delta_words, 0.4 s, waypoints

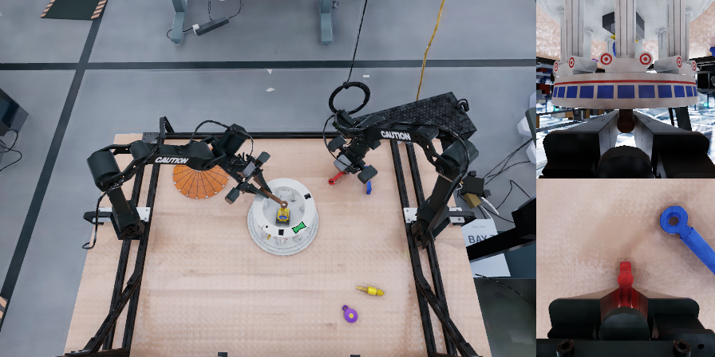R 244 1017 482, -14 99 -9, 62 1 -79, 13. L -26 889 347, 76 36 -54, 58 -1 81, 13. Camera 1040, -2 91 41, 100 2 0

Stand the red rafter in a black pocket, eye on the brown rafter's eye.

R left 2 up 33 near 3 tipaway 0 close 13 L tipaway 0 close 13
